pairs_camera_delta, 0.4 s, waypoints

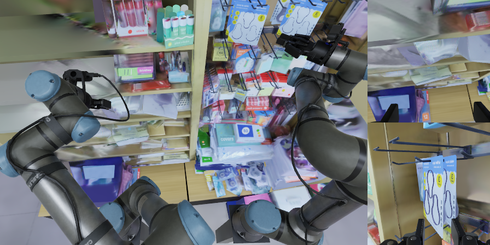R 376 -322 768, -81 -49 33, 59 -64 50, 36. L -343 -60 786, 0 8 100, 100 0 0, 88. Camera 1615, -1 -55 -83

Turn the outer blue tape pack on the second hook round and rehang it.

R: position x=+2 y=-11 z=+0 rotation rx=+0.5 ry=-2.3 rz=-1.5 grip=-1
